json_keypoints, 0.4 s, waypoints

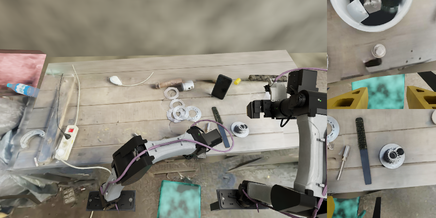R 270 -332 312, 46 0 -89, 0 -100 0, 94. L 199 -81 67, 23 -5 -97, -12 -99 2, 35. Camera -83 47 898, 53 1 -85, -1 -100 -1
{"right": {"points": [214.9, -332.2, 418.5, 269.8, -275.1, 311.8, 269.7, -389.4, 311.8]}, "left": {"points": [171.4, -75.0, 183.4, 195.7, -107.8, 67.3, 202.2, -53.3, 66.2]}}

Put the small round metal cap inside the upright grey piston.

{"right": {"points": [215.0, -332.2, 418.6, 270.0, -275.0, 312.0, 269.8, -389.4, 311.9]}, "left": {"points": [190.3, -78.3, 140.2, 216.8, -108.7, 23.8, 222.9, -53.3, 24.1]}}
